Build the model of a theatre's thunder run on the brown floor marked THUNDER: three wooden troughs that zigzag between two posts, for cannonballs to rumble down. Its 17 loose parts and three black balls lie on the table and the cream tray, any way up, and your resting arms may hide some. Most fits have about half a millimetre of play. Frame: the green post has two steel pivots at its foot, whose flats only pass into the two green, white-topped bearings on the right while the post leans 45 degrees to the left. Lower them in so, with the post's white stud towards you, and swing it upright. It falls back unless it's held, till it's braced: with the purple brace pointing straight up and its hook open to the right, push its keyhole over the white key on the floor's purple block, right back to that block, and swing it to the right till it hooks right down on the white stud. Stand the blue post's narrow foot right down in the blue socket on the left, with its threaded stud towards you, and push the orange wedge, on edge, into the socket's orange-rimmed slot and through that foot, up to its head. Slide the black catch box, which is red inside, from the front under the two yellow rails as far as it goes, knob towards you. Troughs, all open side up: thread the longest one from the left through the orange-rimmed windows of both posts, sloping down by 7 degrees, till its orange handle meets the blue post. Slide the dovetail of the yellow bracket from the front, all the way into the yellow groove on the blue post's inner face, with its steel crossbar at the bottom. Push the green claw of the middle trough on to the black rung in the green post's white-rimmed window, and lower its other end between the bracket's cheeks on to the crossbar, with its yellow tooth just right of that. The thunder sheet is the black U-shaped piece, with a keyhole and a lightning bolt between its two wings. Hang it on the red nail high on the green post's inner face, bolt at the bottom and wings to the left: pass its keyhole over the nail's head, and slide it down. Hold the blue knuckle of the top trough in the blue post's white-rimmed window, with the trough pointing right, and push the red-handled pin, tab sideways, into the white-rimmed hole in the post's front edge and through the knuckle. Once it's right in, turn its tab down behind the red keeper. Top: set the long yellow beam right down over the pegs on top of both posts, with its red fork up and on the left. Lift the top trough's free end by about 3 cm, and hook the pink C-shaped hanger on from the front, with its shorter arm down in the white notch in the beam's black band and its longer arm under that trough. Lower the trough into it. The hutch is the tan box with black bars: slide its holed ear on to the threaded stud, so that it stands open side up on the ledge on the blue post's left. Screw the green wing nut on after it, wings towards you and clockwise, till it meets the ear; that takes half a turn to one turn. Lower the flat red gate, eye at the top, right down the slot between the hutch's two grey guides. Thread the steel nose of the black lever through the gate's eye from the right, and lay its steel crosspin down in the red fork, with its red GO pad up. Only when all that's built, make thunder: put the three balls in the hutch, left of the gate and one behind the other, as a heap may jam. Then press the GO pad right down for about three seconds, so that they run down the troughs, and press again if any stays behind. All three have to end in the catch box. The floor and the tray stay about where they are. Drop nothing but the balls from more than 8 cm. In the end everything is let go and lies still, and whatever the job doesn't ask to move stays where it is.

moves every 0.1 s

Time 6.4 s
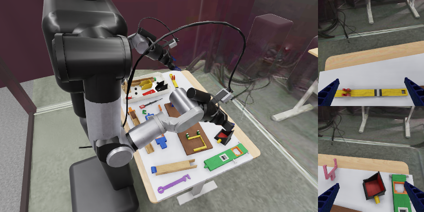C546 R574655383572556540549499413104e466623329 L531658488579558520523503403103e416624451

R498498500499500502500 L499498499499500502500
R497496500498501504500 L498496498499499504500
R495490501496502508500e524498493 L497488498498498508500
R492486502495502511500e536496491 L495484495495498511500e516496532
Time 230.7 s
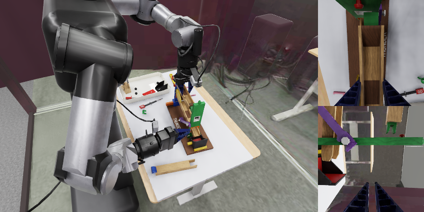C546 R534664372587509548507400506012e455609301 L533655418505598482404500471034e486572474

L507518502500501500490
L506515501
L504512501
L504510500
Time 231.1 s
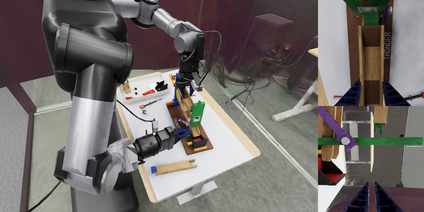C546 R534664372587509548507400506012e455609301 L536661418505598482404500472034e486575472

L503508501
L502507501
L502507501500501500490
L502507500
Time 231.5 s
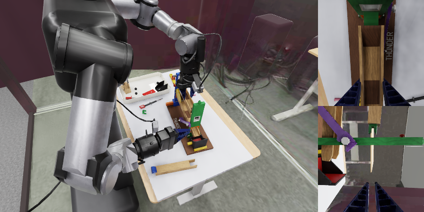C546 R534664372587509548507400506012e455609301 L537663419505598481404500473034e486576470

L502507501
L501504500
hold
hold
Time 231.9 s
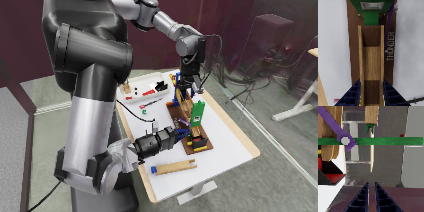C546 R534664372587509548507400506012e455609301 L537664419505598481404500473034e486577470

hold
L500501497
L500501495499500500490
L501501494
L502501494
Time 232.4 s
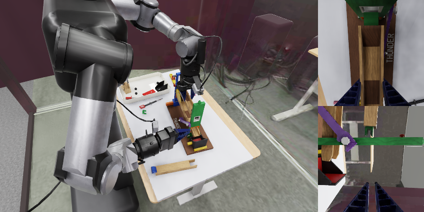C546 R534664372587509548507400506012e455609301 L537665417505598481404500473034e487577469

L502500494
L503499495
L503499494
L503498493
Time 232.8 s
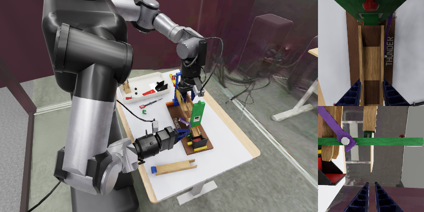C546 R534664372587509548507400506012e455609301 L537665415505598481404499473034e487578467

L503498493
L503499494
L500500500
L500500500500500500490
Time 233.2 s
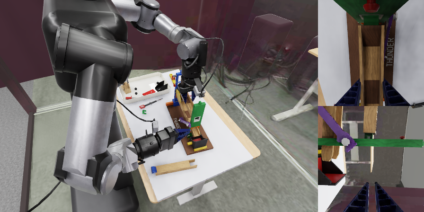C546 R534664372587509548507400506012e455609301 L538665414505598481404500473034e488578466

hold
hold
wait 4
L500499500
L500498500
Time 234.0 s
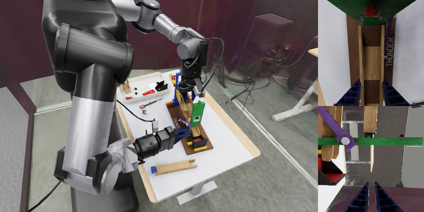C546 R534664372587509548507400506012e455609301 L538665415505598482404499473034e488578466

L500498500
L500498500
L500498499
L501498498
L501498496
L502499494
L502499494
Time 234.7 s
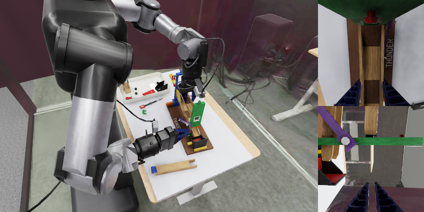C546 R534664372587509548507400506012e455609301 L538665413504598482404499473034e488578465

L501499496
L501499498
hold
hold
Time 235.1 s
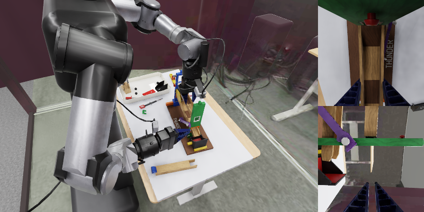C546 R534664372587509548507400506012e455609301 L538665413504598482404499473034e488578464

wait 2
L500501499498500500490
L500502500
L500502501
hold
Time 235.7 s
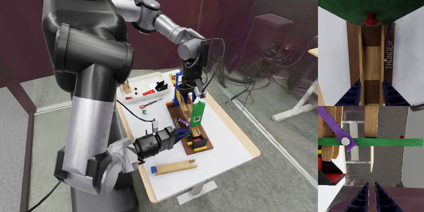C546 R534664372587509548507400506012e455609301 L538665413504598480404499473034e488578465

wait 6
L500502500499501499490
L501502500498501499490
L500503500497500499490
L500504500496500499490
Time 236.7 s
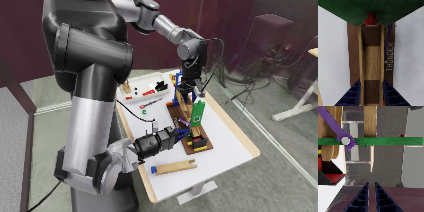C546 R534664372587509548507400506012e455609301 L538666412506597476404499473034e487579466

L500504500496500499490
L500504501496500499490
L499504501496500499490
L499504501496500499490
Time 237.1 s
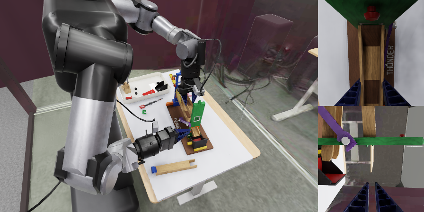C546 R534664372587509548507400506012e455609301 L538668412507595470404499473034e485581469

L500504500496500499490
L500503500497500499490
L500503500498500499490
L499503501498500499490
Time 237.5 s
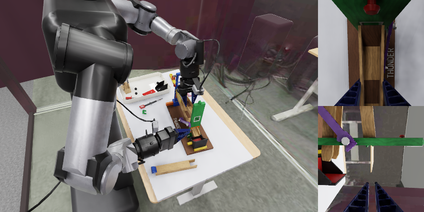C546 R534664372587509548507400506012e455609301 L539669412508594466404499473034e483582471

L499502501
hold
hold
hold
L500500500500500500514
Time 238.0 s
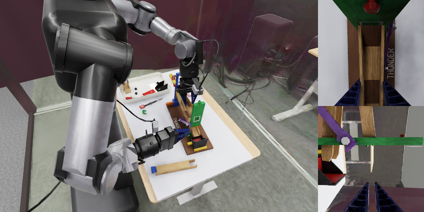C546 R534664372587509548507400506012e455609301 L538669412509593465404499473034e483583472

L500500500500500500508
L500500500500500500507
hold
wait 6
L500497502
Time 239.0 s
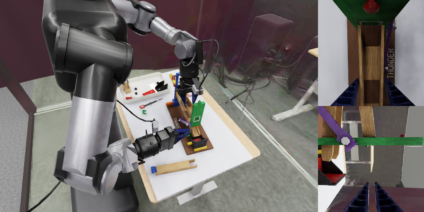C546 R534664372587509548507400506012e455609301 L538669413509593465404499473042e483583472

L499494503
L498485505
L497478505
L490472505501501499500
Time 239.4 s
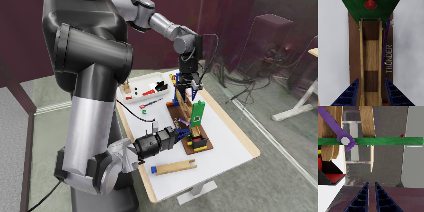C546 R534664372587509548507400506012e455609301 L537663415509594466404499473042e482580476

L481470503501503498500
L487481500501503498500
L496494498
hold
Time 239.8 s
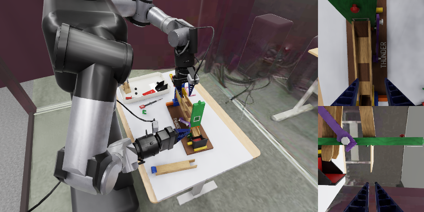C546 R534664372587509548507400506012e455609301 L533657416510594467403501475042e480576481

hold
hold
L487493503502503498475
L474486507504506495475
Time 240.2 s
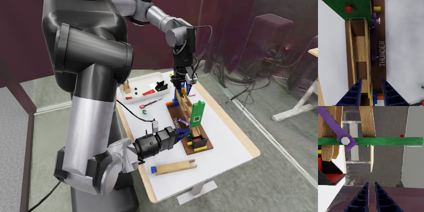C546 R534664372587509548507400506012e455609301 L530655417511594468403504477026e479575483

L474487508504506495485
L474492512506508494500
L474495521509510491500
L479497516507508494500
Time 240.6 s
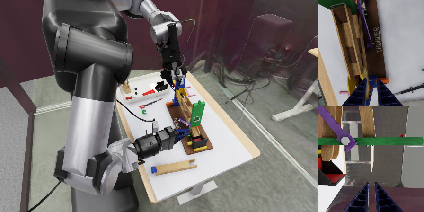C546 R534664372587509548507400506012e455609301 L520652423518595476402516488018e474571491

L480501517507509495500
L481504525510511492500
L484505518507507495500
L484506518506508496500
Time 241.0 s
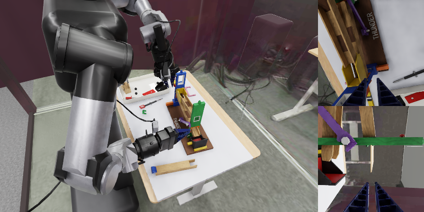C546 R534664372587509548507400506012e455609301 L515653431525596484403525503018e469569496

L485508527510510493500
L486507519507507496500
L486508517507507497500
L489510527511510494500
